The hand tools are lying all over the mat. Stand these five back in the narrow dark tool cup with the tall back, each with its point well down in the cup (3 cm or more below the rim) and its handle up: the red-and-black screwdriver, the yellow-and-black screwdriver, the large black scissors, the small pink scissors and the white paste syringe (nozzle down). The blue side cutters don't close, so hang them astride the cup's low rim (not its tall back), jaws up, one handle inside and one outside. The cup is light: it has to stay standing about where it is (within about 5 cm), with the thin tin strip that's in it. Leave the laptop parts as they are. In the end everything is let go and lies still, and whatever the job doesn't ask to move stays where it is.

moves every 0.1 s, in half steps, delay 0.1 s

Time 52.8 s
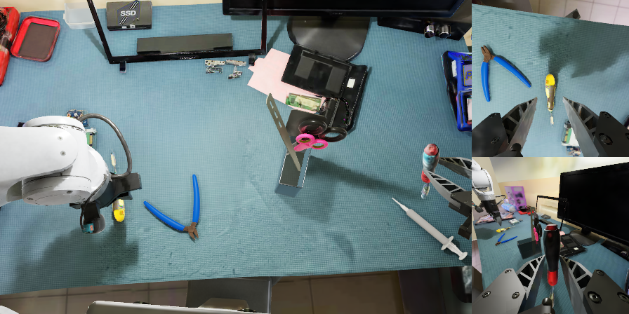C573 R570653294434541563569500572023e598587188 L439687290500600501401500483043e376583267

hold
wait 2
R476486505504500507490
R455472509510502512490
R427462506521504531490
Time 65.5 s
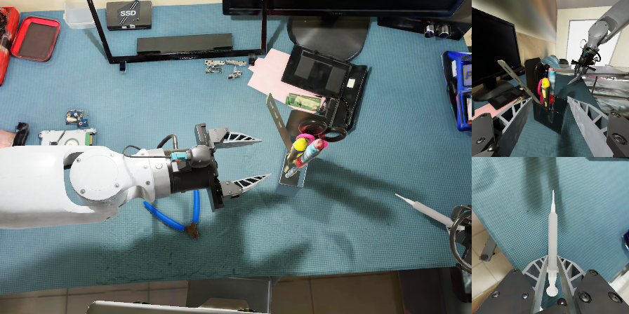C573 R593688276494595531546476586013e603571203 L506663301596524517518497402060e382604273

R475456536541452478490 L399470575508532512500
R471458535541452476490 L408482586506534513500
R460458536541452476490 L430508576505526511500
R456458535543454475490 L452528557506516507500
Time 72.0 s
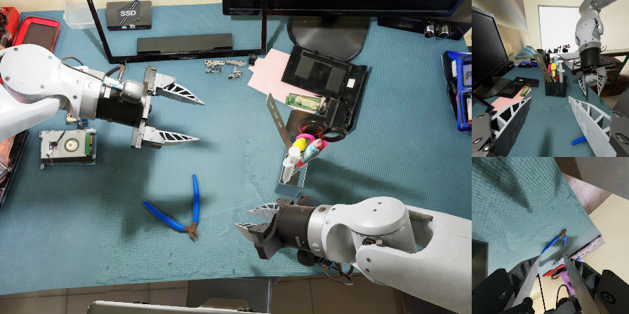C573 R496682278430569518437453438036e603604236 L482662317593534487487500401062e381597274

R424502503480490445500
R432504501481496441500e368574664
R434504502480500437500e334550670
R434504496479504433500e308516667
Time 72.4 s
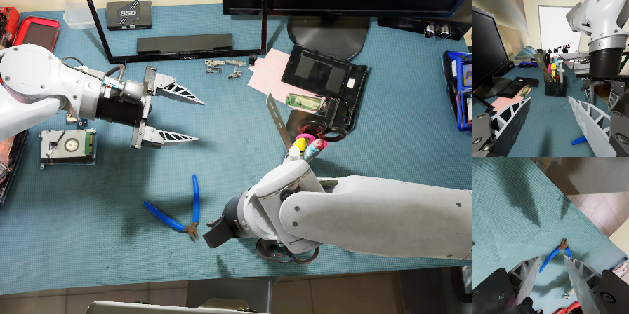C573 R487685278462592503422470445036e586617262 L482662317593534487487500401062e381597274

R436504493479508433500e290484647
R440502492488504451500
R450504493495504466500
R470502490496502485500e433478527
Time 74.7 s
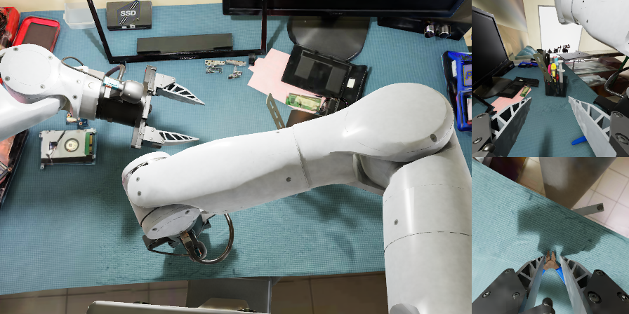C573 R475698274506599489411500454019e544612290 L482662317593534487487500401062e381597274

R501500502500498500485
R502500499500498500485
R502500499500500500485
hold
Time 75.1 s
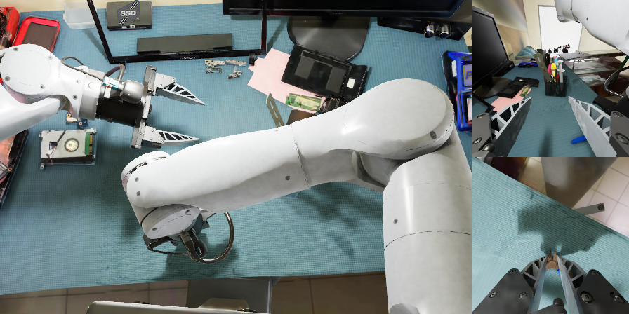C573 R475698274506599489411500454015e545611290 L482662317593534487487500401062e381597274

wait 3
R510484505509502508490
R520470513518504518490
R523468516527510536490
R520474519533516549490e620474470
R523478508526520555490e633482450
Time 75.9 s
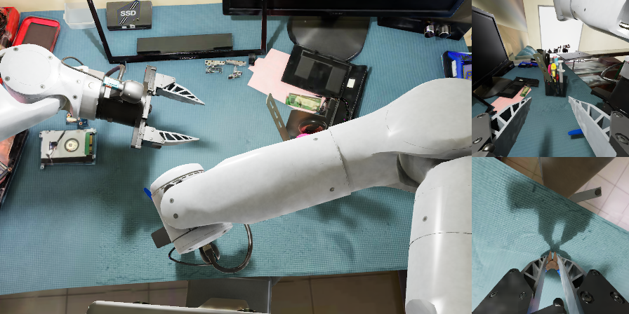C573 R476693277486599505410489457015e558608287 L482662317593534487487500401062e381597274

R521478509521520559490
R519478501511522561490
R520482490502524564490
R521480486493526564490
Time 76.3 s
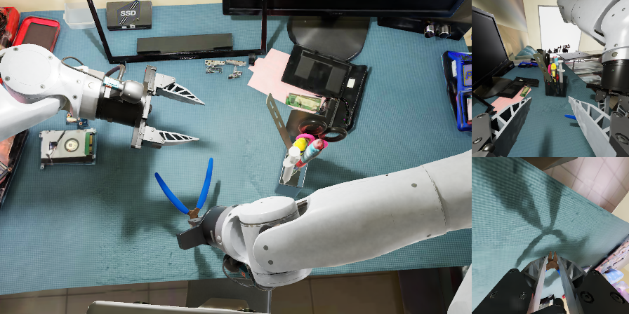C573 R476687279445580523418455465015e582607273 L482662317593534487487500401062e381597274

R524482483487526562490
R526478480482524559490
R529478479475524559490
R535472477469524559490
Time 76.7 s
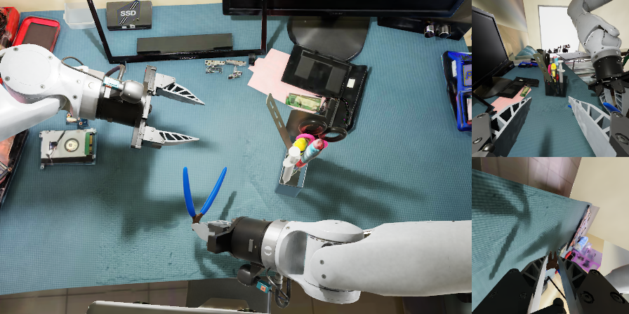C573 R478679276417549528445418482015e597607254 L482662317593534487487500401062e381597274

R537470477466524555490
R540466478461524553490
R541464478458522551490
R547462482456524550490
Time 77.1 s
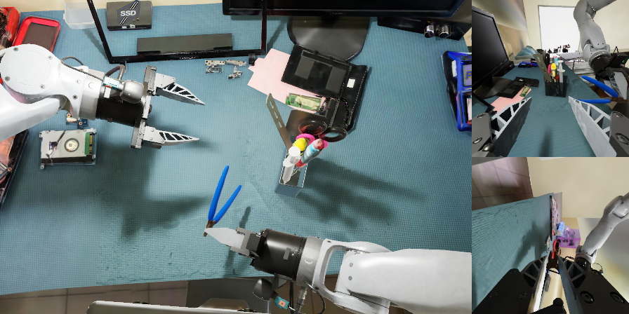C573 R484670272408519534484402511015e602607241 L482662317593534487487500401062e381597274

R548462486455526546490
R552464492454530544490
R553464495454532544490
R556466501454534544490
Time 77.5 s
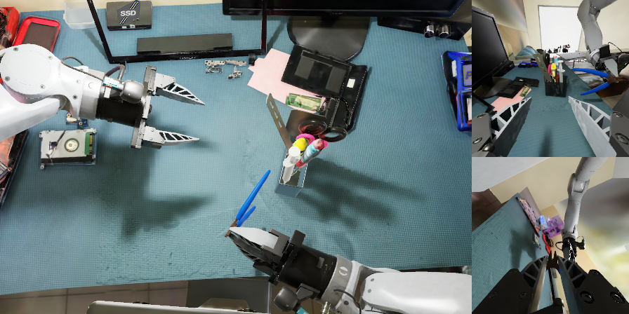C573 R494661271413500550523411540015e604605234 L482662317593534487487500401062e381597274

R560468508456538542490
R565470517461544538490
R569472522465548539490
R570470534472552539490
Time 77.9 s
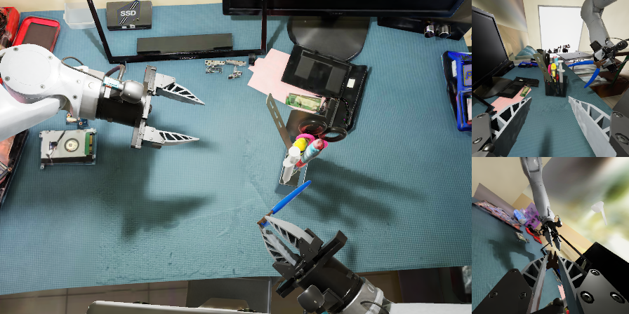C573 R507654275433493574560437549015e606603228 L482662317593534487487500401062e381597274

R569470545477554538490
R560466556490556536490
R551462562499560534490
R532470553505544526490
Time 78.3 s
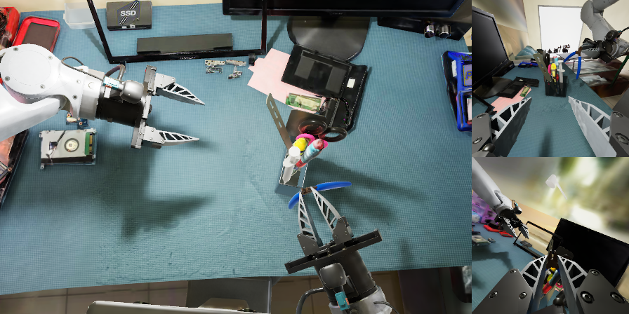C573 R523648286472491596589461522015e604607228 L482662317593534487487500401062e381597274

R517476545507528519490e484546486
R513492523503514510490
R503502503
R498504499
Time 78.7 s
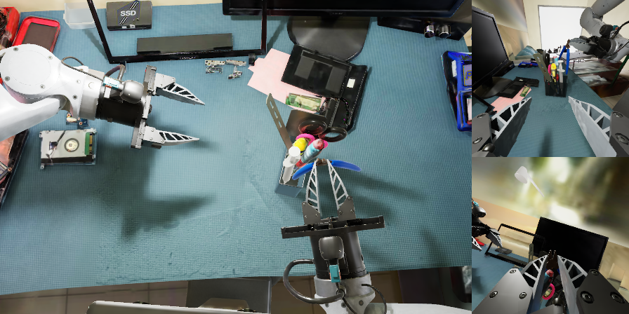C573 R527643293491485598595470505015e602615229 L482662317593534487487500401062e381597274

hold
hold
R499512502
R498520507
R497542505498502501490
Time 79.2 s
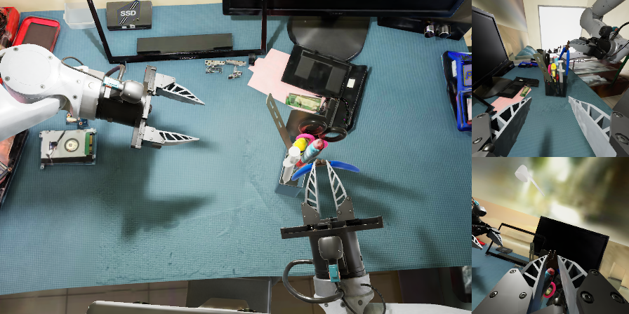C573 R527645294491486599595470505015e601616229 L482662317593534487487500401062e381597274

R497556503500504500490e480542487
R498570499499506502490e473552479
R498576494499506502490
R498570494498504507490
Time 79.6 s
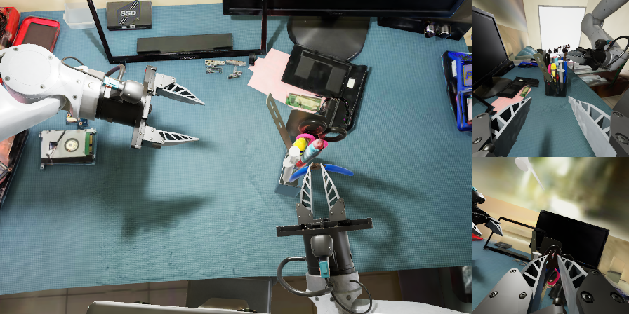C573 R527656295494486599596471502015e597623227 L482662317593534487487500401062e381597274

R497560497498504509490
R499542498500502508490
R499530498500502508490
R499514498e491512477
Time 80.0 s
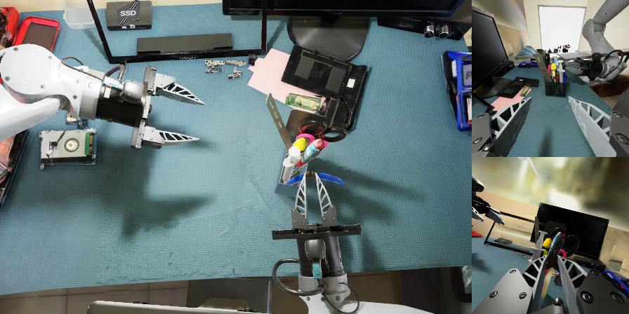C573 R527666294496486599597476500015e593630225 L482662317593534487487500401062e381597274

R498504499e496506480
R499502496
hold
hold
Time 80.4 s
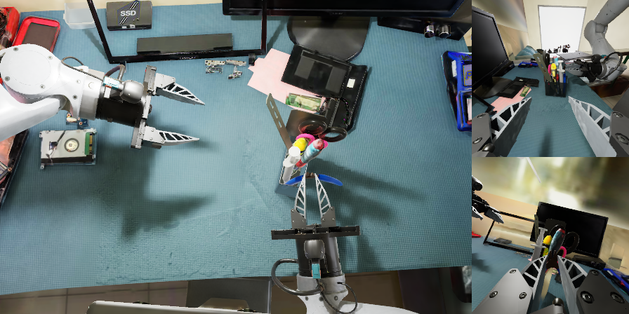C573 R527667294497486599597477499015e592631223 L482662317593534487487500401062e381597274

hold
R499500498501498502515
R500500500500498500515
R502502499500500500513
hold
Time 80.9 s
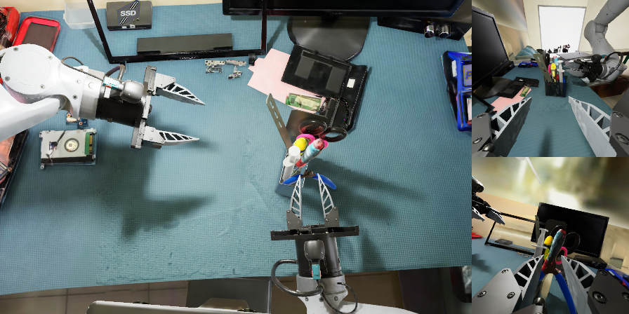C573 R526667294497486599597478500028e592631222 L482662317593534487487500401062e381597274

hold
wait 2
R500500479498498501500
R502498456496498501500
R515496437481486505525
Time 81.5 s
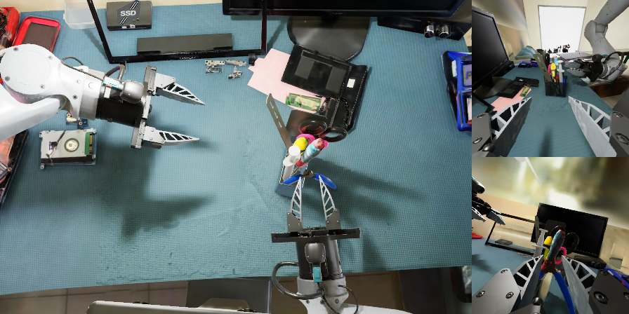C573 R527667292496485599598478500029e593629221 L482662317593534487487500401062e381597274

R528492432468476511525e559398460
R550482442465476510514e568360468
R561476451465478510500
R556474471473480506500
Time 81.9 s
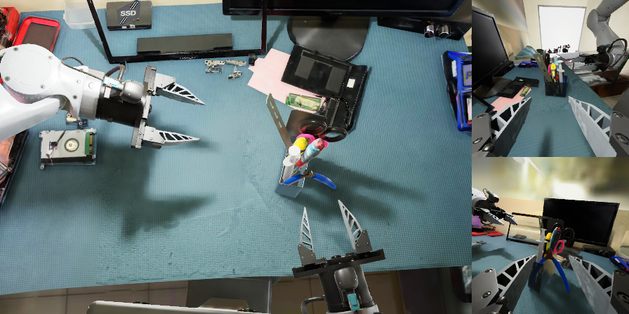C573 R532665280482504598598490519053e602612216 L482662317593534487487500401062e381597274

R550478486482486501500
R530486496491494498500
R512494499
hold
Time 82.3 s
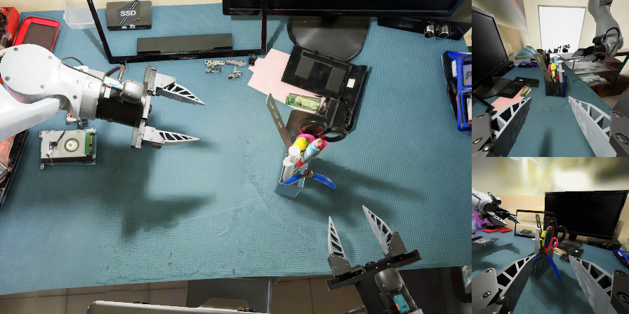C573 R539661277473515595596494528053e607593217 L482662317593534487487500401062e381597274

hold
hold
hold
hold
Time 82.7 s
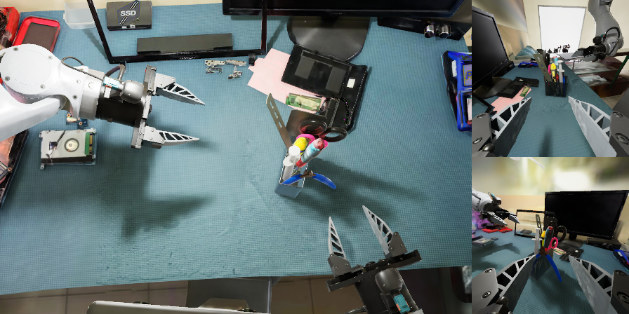C573 R539661277473515595596494528053e607592217 L482662317593534487487500401062e381597274

hold
hold
hold
hold
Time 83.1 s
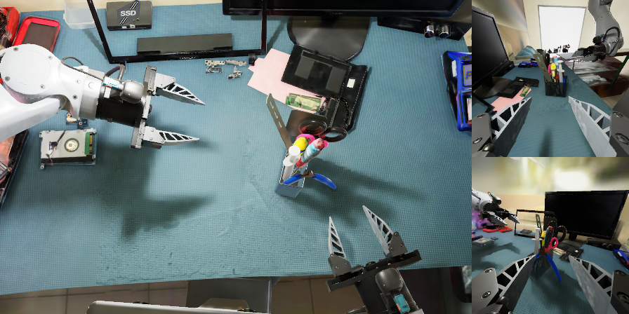C573 R539661277473515595596494528053e607592217 L482662317593534487487500401062e381597274

hold
hold
hold
hold
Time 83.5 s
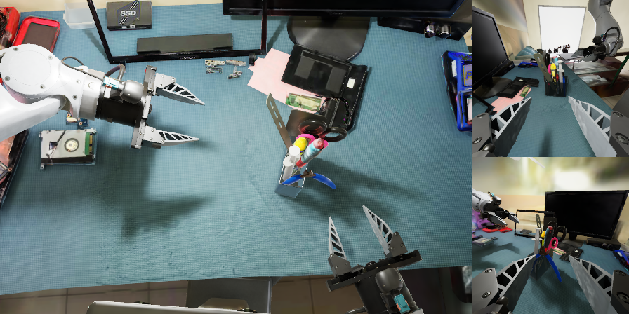C573 R539661277473515595596494528053e607592217 L482662317593534487487500401062e381597274

done
